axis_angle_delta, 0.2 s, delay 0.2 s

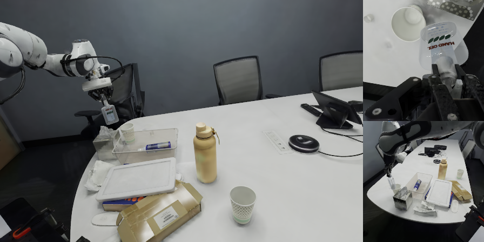R 732 417 289, 18 14 -97, -76 65 -5, 25. Camera 132 -537 658, 71 52 -46, 54 -83 -11

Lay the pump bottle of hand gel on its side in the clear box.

position: -0.5 -11.1 3.7; rotation: -0.37 0.17 0.91 29.1; gripper: 0.0
